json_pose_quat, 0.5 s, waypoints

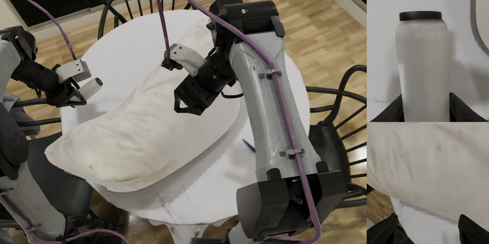R 301 -67 281, 2 48 -88, 84 -48 -24, 57. L 395 235 131, 11 -47 -87, -89 -45 13, 37. Camera 1 -67 771, 45 1 -89, 2 -100 0
{"right": {"position": [0.301, -0.067, 0.281], "rotation": [0.211, -0.851, -0.463, -0.127], "gripper": 0.057}, "left": {"position": [0.395, 0.235, 0.131], "rotation": [0.181, 0.832, -0.494, 0.172], "gripper": 0.037}}

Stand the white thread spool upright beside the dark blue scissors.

{"right": {"position": [0.326, 0.000, 0.300], "rotation": [0.276, -0.831, -0.462, -0.139], "gripper": 0.058}, "left": {"position": [0.380, 0.227, 0.171], "rotation": [0.221, 0.793, -0.520, 0.229], "gripper": 0.030}}
